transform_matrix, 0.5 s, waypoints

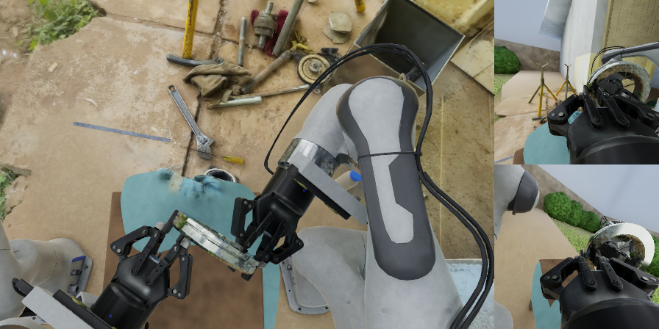R -14 -116 491, -82 56 -7, 50 78 38, 24. L 51 -25 512, 83 -55 13, -56 -82 8, 22. Camera -7 -73 1016, 28 -10 -95, -2 -100 10
right matrix: -0.269 0.499 -0.824 -0.014 -0.283 0.777 0.563 -0.116 0.921 0.385 -0.068 0.491; gripper: 0.024
left matrix: -0.060 -0.561 0.826 0.051 0.140 -0.824 -0.550 -0.025 0.988 0.083 0.128 0.512; gripper: 0.022

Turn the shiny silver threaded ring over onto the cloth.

right matrix: -0.256 0.492 -0.832 -0.013 -0.363 0.749 0.554 -0.122 0.896 0.444 -0.013 0.520; gripper: 0.000
left matrix: -0.032 -0.554 0.832 0.057 0.067 -0.832 -0.551 -0.027 0.997 0.038 0.064 0.480; gripper: 0.072
